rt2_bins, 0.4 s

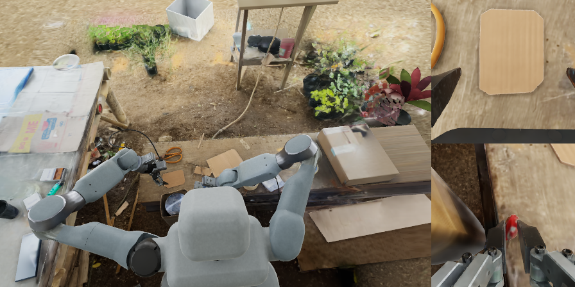R 323 90 11, 8 58 -81, 99 -13 0, 13. L 427 239 65, 8 -41 -91, -98 -19 0, 101. Camera -88 -4 1252, 50 -3 -86, -8 -100 -2

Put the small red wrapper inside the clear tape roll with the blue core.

0 131 120 153 128 129 128 254 128 128 128 128 128 128 0
